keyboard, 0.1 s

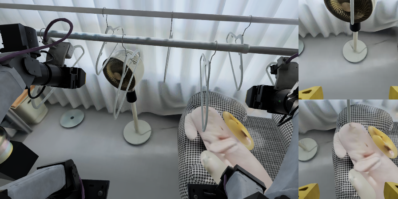R 329 355 322, 13 67 73, 98 0 -18, 55. L -259 350 421, 13 67 73, 98 0 -17, 54. Camera 568, -1 74 67, 100 1 0

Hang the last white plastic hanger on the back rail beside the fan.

-
